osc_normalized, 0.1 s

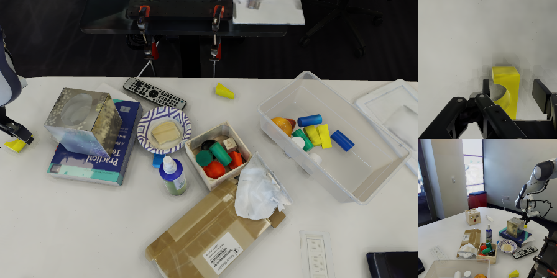R 468 -452 26, -1 2 -100, 42 91 1, 54. Camera 810 64 687, -45 0 -89, 1 100 0

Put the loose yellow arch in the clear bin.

[-0.003, 0.000, -0.002, 0.000, 0.000, 0.000, -0.23]
